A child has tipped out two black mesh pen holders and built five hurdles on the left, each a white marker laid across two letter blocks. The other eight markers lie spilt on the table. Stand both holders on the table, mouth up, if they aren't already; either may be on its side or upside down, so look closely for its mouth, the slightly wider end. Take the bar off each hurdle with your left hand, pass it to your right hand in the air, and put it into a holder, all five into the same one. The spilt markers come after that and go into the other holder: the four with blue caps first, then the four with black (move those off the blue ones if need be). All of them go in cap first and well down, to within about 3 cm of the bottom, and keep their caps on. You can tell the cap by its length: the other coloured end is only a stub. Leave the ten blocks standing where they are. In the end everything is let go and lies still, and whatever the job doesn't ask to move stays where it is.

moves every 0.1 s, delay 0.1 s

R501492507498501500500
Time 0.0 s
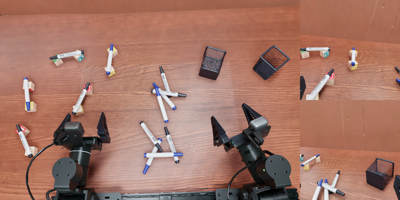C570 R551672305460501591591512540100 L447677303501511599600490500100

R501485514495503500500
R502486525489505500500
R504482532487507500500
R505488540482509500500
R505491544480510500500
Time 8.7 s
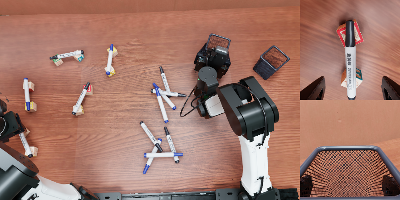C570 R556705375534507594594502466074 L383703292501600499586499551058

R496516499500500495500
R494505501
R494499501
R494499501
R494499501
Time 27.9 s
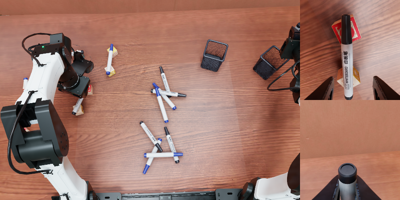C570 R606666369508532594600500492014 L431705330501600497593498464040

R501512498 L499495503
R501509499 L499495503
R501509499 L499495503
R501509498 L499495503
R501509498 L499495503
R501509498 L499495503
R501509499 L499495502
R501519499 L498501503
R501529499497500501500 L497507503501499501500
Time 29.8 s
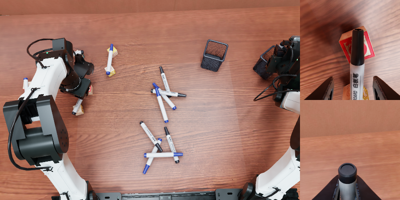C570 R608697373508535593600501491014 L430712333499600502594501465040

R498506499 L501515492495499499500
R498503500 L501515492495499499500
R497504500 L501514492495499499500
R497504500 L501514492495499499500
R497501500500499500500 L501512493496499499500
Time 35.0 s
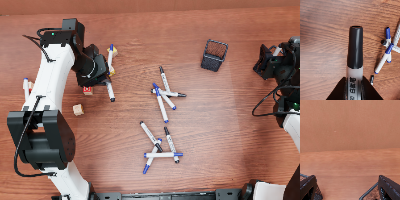C570 R582669355486523596599510512065 L468684334548587503575457549013

R431474473510482513500 L584457502465459464490
R432477472509482513500 L584461501459463465490
R432480472509483514500 L583465499454466465490
R433482472508483514500 L577470500453472468490
R435485472507484514500 L571472497452477471490
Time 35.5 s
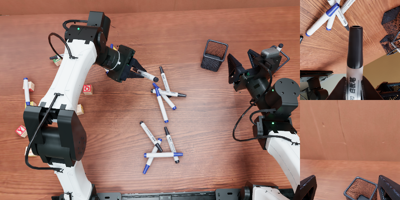C570 R554662344461507592591520537065 L496675336576565497532466588013

R438491475505485513500 L554489495458483478490
R441498479503487512500 L540504491464488483490
R446495488504490511500 L523514488473493489490
R450493497504492510500 L513520488480497493490
R460498505502496508500 L509511491488500495490
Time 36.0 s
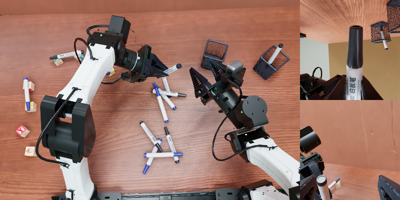C570 R524659334439490578574527561065 L509679336587548491512496599013

R467501511502499507500 L508503493492501496490
R477506515501501505500 L508498494495501496490
R484512515499503503500 L508497494496501496490
R492514511498503502500 L508497494496502496490
R495511508499503502500 L508497493496502496490
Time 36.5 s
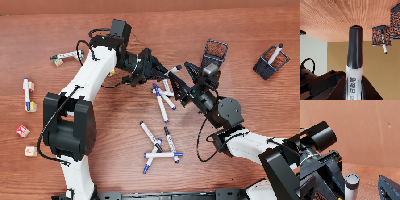C570 R514667336437490577572530562065 L509680336588547491511499599013

R498503506501503502500 L508495494497502496490
R499499505 L507492493498502496490
R501496504 L507493493498502496490
R501495504 L507493493498502496490
R501495504 L507493493498502496490
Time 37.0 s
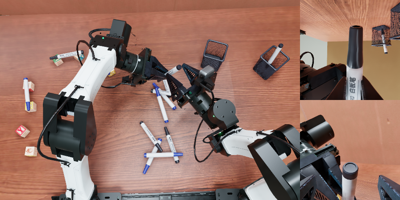C570 R514669337438490578573530562065 L509680336588547491511499599013

R501496504 L507493493498502496490
R500495504 L507493493498502496490
R501495504 L507494494498502496490
R501495504 L505495495498501497490
R500495504 L502496497
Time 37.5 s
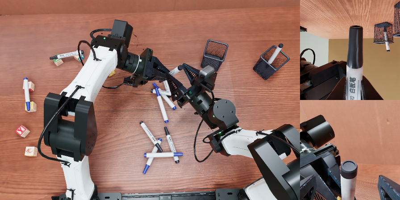C570 R514669337438490578573530561065 L511679334589544489513500599013

R500495504 L501497499
R500495504 L501497499
R500495504 L501497499
R501495504 L501498499
R500495503 L500498500
R500495503 L500497499
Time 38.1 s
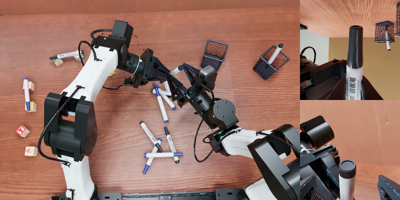C570 R514669337439490579573530561065 L511679334589544488512501599013

R500495503 L501498500
R499495503 L501498500
R499495503 L500498500
R499495503 L500498500
R499495503 L500497500
R499495503 L501498500
R499495503 L501498500
R499495503 L500497500
R500496502 L500497500
R500498501 L501497500
L501497500
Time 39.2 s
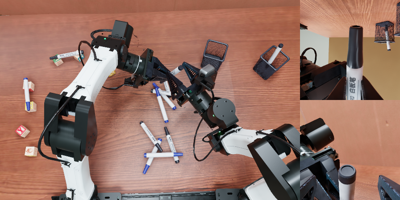C570 R514668338439489579573530561065 L511679334589544488512501599013

L500498500
R500499501500500500460 L500498500
R500499501500500500460 L501498500
R500499501500500500460 L501498500
R500500501500500500474 L500498500
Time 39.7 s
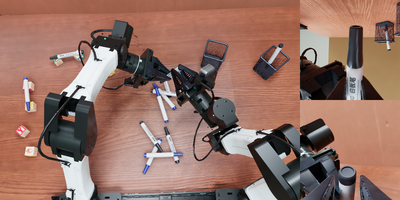C570 R514668338439488578573531561014 L511679334589544489512501599013

R501500501500500500487 L500497499
R501500501500500499487 L500497499
R500500500500500500487 L500497500
L501498499
L501497500
L500497499
R500500500500500500506 L500498500501500500528
L501498499501500500528
L500498499501500500520
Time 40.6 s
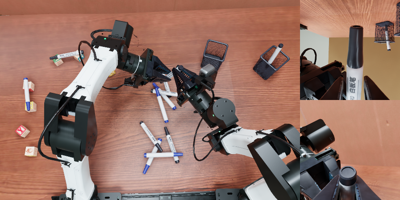C570 R514668338439488578573532561014 L511679334589544488512501599040

L500497500
L501496500
L501496500
L500496500
L500496500
R507498496501500500500 L493488504503501499500
R514495492503500501500 L486479508505501499500
R528494491501502499500 L473475513510501500500
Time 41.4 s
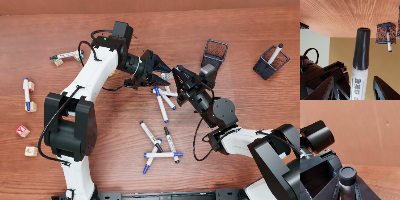C570 R515667337440488579573531561014 L509676332589544486514504599041

R541495492499504497500 L461478517515501501500
R554475501499508495500 L444485515523502506500
R560459509500511493500 L434488512532504511500
R567452514501513490500 L425499507537508517500
R569448518503514489500 L418503502539511522500
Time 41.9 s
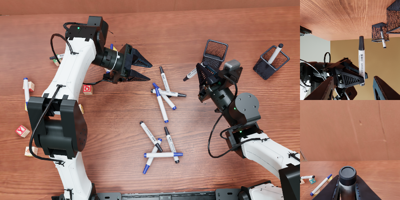C570 R538662342454501589584531544014 L489673335586551494513490599041

R572463521499514487500 L415500503541514526500
R572476523495514486500 L412500504540517530500
R573480524495514485500 L411503503537519532500
R574479524497513485500 L410504504535520534500
R576486525496514485500 L409507503529522534500
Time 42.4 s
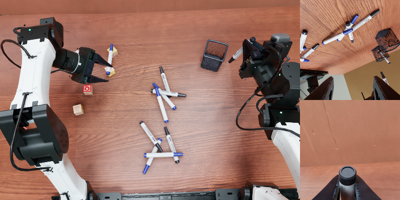C570 R575653356483518597597519514014 L453678335564576509537459583041

R576492525494514485500 L408511502524523533500
R572500524494514485500 L407512501519525534500
R570504523495514485500 L406516499513526534500
R554522515494511488500 L406519499508527534500
R541537508492509491500 L406520498506528534500
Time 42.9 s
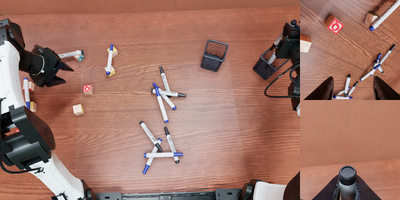C570 R600656366503528596600505496014 L422681335539591515567461563041

R523536503495505494500 L405520496503529533500
R513529501498503496500 L405519495500529532500
R507520497498501498500 L411521495496527529500
R505518495497501500500 L417523494493526527500
R504513494 L438531492492521520500
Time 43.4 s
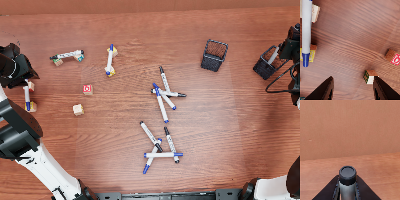C570 R605664368507530595600501492014 L390690335512599508591486539041

R504512494 L456537489491516514500
R504511494 L472534490493510509500
R504511494 L483532489493507506500
R504511494 L488523490494504504500
R504511494 L489514491495502504500
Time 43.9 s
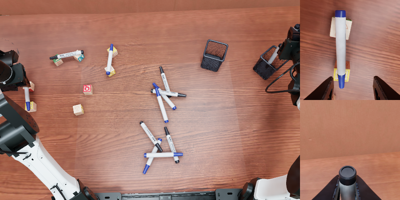C570 R605665368507530595600501492014 L382701333504600503596496527041

R504511495 L489508493496501504500
R504511495 L489507494497501503500
R503508496 L489506494497501503500
R503507496 L489506495497501503500
R503507496 L489506494497501503500
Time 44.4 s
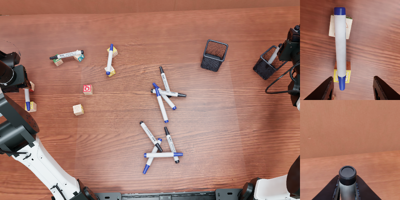C570 R605666367508531595600501491014 L382701333503600502596496527041

R503507496 L489506494497501503500
R502506497 L489506494497501503500
R502506497 L489506494497501504500
R502505497 L489506494497501504500
R502505497 L491506495497500503500
R501504498 L492505495497500502500
R501504498 L492505496497500502500
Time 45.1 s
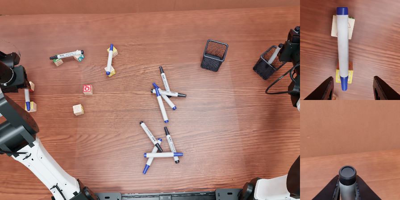C570 R606666367508531595600501491014 L381702333502600502596497526041

R501504498 L492505496
R501503498 L492504496
R501504498 L492502497
R501504498 L493501497
R501503498 L493502497
R501504498 L492501497
R501504498 L492502497
R501504498 L492501497
R501504498 L492501497
R501504498 L492502497
R500503499 L492501497
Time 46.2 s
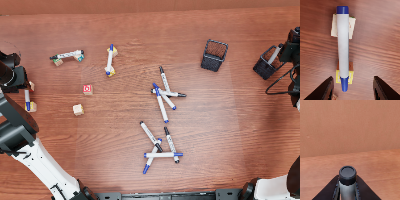C570 R606667367508532594600501491014 L381702333502600501596497526041

L492501497
L493501497
L492501497
R500509500 L490509494498500503500
R500517501 L487516492496500504500
R499532502 L487523489495500503500
R499541502 L488526490496500503500
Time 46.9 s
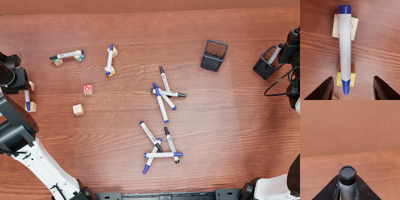C570 R606672367509530595600500491014 L379706332501600501596499527041

R497546502497500501500 L491529491496501502500
R495547502497500501500 L493529491496501501500
R494543504 L494525493496501501500
R495542504 L494522493497500501500
R494535505 L494515494497500501500
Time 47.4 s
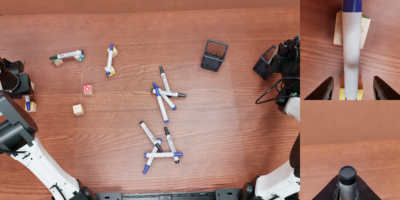C570 R607689368510531595599500490014 L379714331501600500596499526041

R493529505 L494510494497500501500
R493516504 L494507495
R494507503 L494505495
R494501502 L494505495
R494500502 L494505495
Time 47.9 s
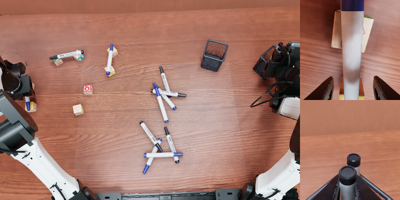C570 R606696369510532594599500490014 L379715331501600499596499526041

R494500502 L495504496499500501500
R494501502 L496503498
R494501502 L497502498
R494501502 L497502498
R494501502 L497502498
R494501502 L497502498
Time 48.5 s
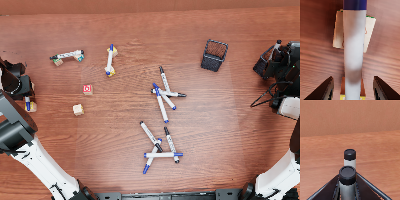C570 R606696369509532594600500490014 L379716331501600499596499527041

R495501502 L497502498
R498501501 L497502498
L497502498
L497502499
L498502499
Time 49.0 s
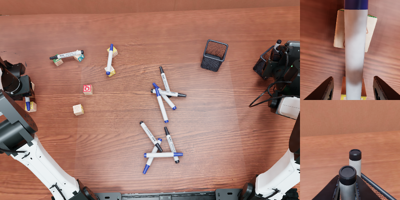C570 R605696369509532594600500491014 L378716330501600498596500526041

hold
hold
hold
hold
R500499500500500500540 L499499501501500500460
R500499501500500500540 L499499501501500500460
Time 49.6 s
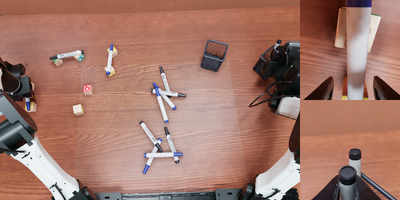C570 R605696369509532594600500490043 L378716330501600498596500526015

R500499501500500500533 L500499501501500500485
R500499501500500500513 L500499500501500500487
R500499501500500500506 L500499500501500500487
L501499500500500499487
hold
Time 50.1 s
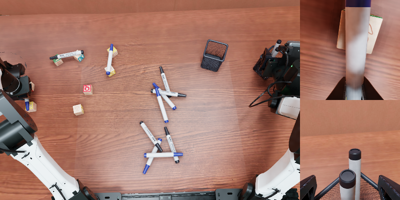C570 R605696369509532594600500490065 L378716330500600498596500526014

hold
R499488498502500499500 L497479505503500502490
R499478495503500499500 L494460509506500504490
R499470490503500499500 L497445510508501503490
R499462487504500498500 L502436509509502503490
R498456485505499498500 L525439504512506498490
R498457483504499498500 L544442502516509493490
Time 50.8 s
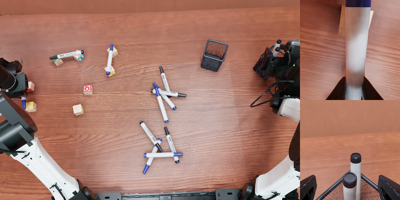C570 R604690367509533594600500490065 L379707329502600498597499525014

R494449485504497498500 L567446501520513487490
R491438488506495498500 L584454505523517483490
R480438489506490499500 L594460508525519480490
R471439489506485500500 L598462507526520478490
R461445488504481501500 L597461505526520478490
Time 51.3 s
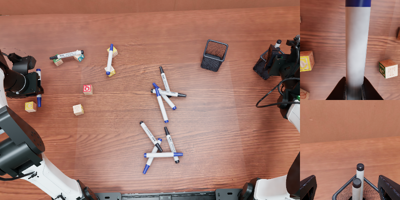C570 R599676360503536593600503495065 L407694328521596518597478505014

R453450487504478502500 L598461504526520477490
R444453487504474502500 L598461503526520477490
R439455485504472503500 L599461500526519476490
R437457484504471503500 L599461497525519475490
R436458483504470504500 L599461494523519474490
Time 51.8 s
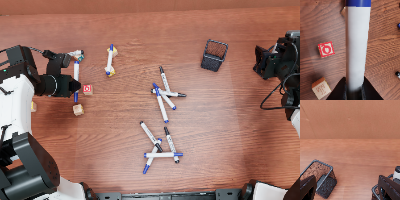C570 R577666353472542586596513525065 L445685332551577540586460467014

R436459483504470504500 L598462492521519473490
R436460481504470504500 L597463489519519473490
R437466482503471505500 L596464485516519473490
R438471483502471506500 L595465482514519473490
R438473482501471507500 L593473480510519474490
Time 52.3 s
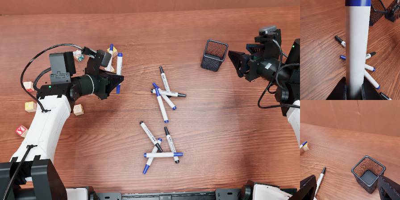C570 R553660347441544568580524554065 L483676335578544545562461431014

R438475481501471508500 L590482478506519475490
R440480482501473507500 L582490478503518478490
R443483483501475507500 L575501480500517481490
R447487485501478507500 L554514482496513487490
R451491487501481507500 L537521485494510491490
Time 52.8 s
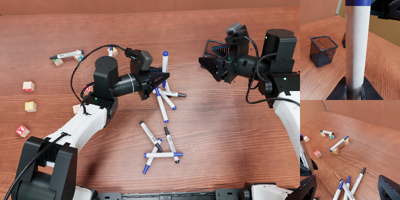C570 R531657341422542546560532573065 L512671334593516533537466414014

R459503489499486506500 L519523488493506495490
R466514491497490505500 L511522489494504497490
R474520492496494503500 L507513489495504499490
R479525492495496502500 L506505490497504499490
R485522494497498502500 L505498491498504499490
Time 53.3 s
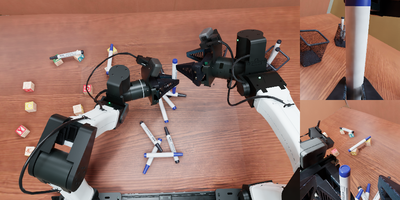C570 R516663338414538534548535581065 L516679333594514531534461414014

R489520496 L505498491498504499490
R493519495 L506498491499504499490
R495518495 L506498491499504499490
R498512496 L506497490499504499490
R499507497 L505498491498504499490
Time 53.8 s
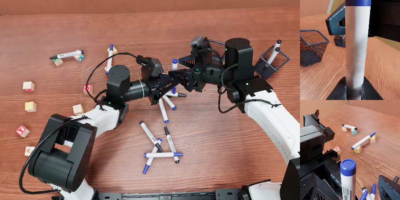C570 R513668337414538534548536580065 L516679333594514531534461414014

R500504497 L506498491498504499490
R500503497 L506498491498504499490
R500503497 L505497491498504499490
R500503497 L506497491499504499490
R500503497 L506497491499504499490
R500503497 L506497491499504498490
R500502497 L506497491499504498490
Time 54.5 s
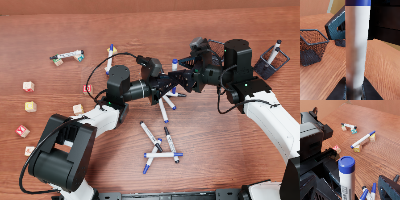C570 R513669337414539534548537580065 L516679333594514531534461414014

L506498490498504499490
L505498490498504499490
L505498490498504499490
L505497490499504499490
L505497490499504499490
R500498499 L505498490498504499490
R500498499 L506497490498504499490
R500498499 L506497490498504499490
R500498499 L505497490499504499490
R499498499 L505497490499504499490
R499498499 L506497490499504499490
L505497490499504499490
L505497490499504499490
L506497490498504499490
L505497490499504499490
L505497490499504499490
R498498502 L505497490499504499490
R496498504 L505497490499504499490
R494498506 L505497490499504499490
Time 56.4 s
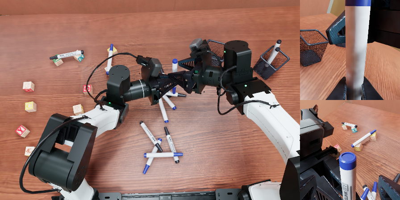C570 R513669336414538533547537580065 L516680333594514530533460414013

R493498508 L505497491499503499490
R495498509 L504497494
R497496509 L502496497
R498494509 L501495498
R498493509 L501495498
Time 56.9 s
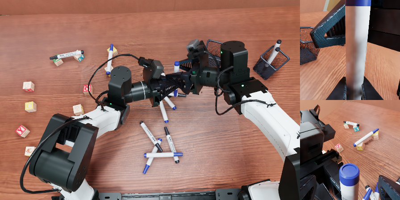C570 R511671336413539532546538580065 L517680331595514528531459414013

R499494509 L500495498
R499494509 L501495498
R499494510 L501495498
R499494510 L500495499
R499494509 L500495499
R500494509 L501495499
R499494509 L501495499
R499494509 L500495499
R500494509 L500495499
R500494509 L500495499
R499494509 L500495499
R499494509 L500495499
R500494509 L500495499
R500494509 L500495499
R500494509 L500495499
R500494509 L500495499
R499494509 L500496500
R500496508 L501496500
R500499505 L501496500
R500500504 L501496500
R501499504 L500496500
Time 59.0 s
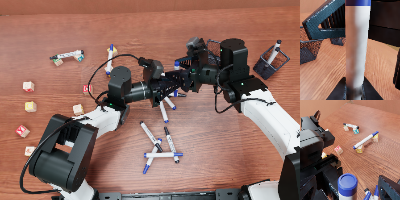C570 R511669337413538532546537580065 L517680331595514528531459414013

R500499504 L500496500
R500499504500501499460 L500497500
R500499504500501499460 L500497500
R500500504500501499460 L500497500
R500502503500501499474 L500497500
R500502503500501499488 L500497500
